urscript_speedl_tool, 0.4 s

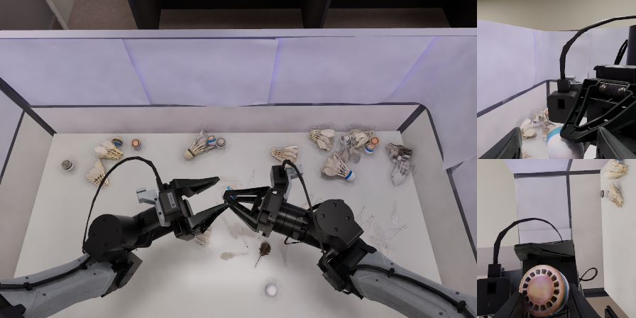R -10 548 176, -93 1 36, -1 100 -5, 28. L -37 534 181, 90 -21 38, 38 0 -92, 51. Camera 763, 0 90 43, 100 0 0

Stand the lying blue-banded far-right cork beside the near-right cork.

speedl(in_tool([0.001, -0.003, 0.001, 0.00, 0.00, 0.00]), a=5) # right
rq_move(197) # right
speedl(in_tool([-0.003, 0.000, 0.007, -0.01, -0.01, 0.01]), a=5) # left
rq_move(124) # left
